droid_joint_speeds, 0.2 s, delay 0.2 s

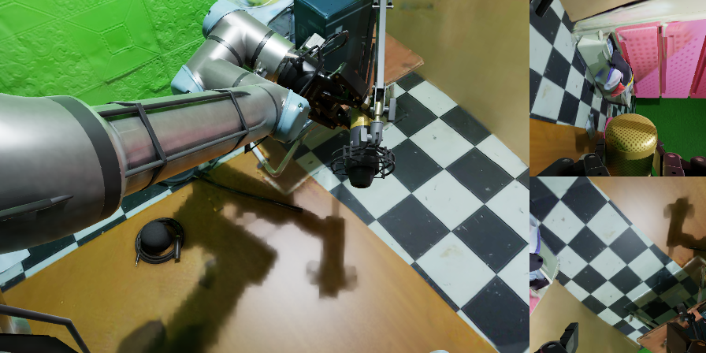R joints 44 -127 110 -94 -71 -41, 368 -365 563, 46 -1 -89, 2 100 0, 88. L joints 64 -61 98 -135 -162 -189, 514 -88 390, -38 -88 -30, -12 -27 96, 50. Camera 134 28 842, 48 9 -87, 13 -99 -3

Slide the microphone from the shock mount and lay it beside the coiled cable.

[0.00, 0.00, 0.00, 0.00, 0.00, 0.00, 0.00, 0.03, 0.08, -0.19, 0.21, 0.00, 0.11, 0.89]
